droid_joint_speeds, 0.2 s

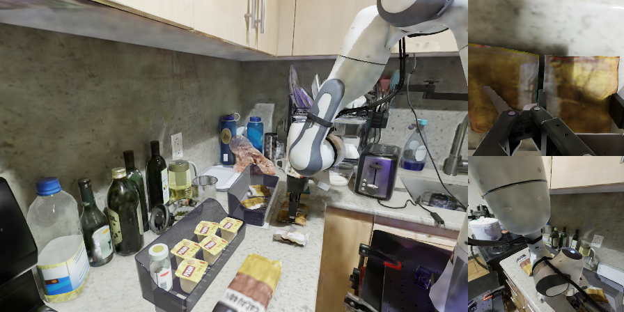R joints -23 24 0 -141 -3 167 -35, 443 -185 12, 3 -2 -100, -25 97 -3, 65. Camera 200 578 487, 52 -80 -31, -84 -55 1

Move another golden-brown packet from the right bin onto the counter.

[0.01, 0.00, -0.01, 0.02, 0.00, -0.03, 0.01, 0.05]
